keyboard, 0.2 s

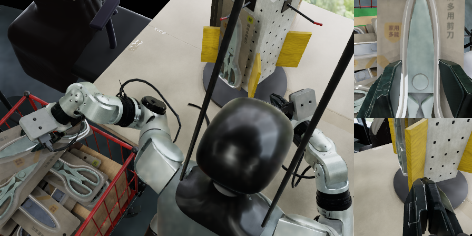R 227 700 478, -41 18 89, 91 1 42, 0. L -325 709 370, -76 57 -29, -57 -39 72, 38. Camera 870, 0 86 52, 100 0 0

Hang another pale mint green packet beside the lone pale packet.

L> d14 r38 w38 e9 j11 x38
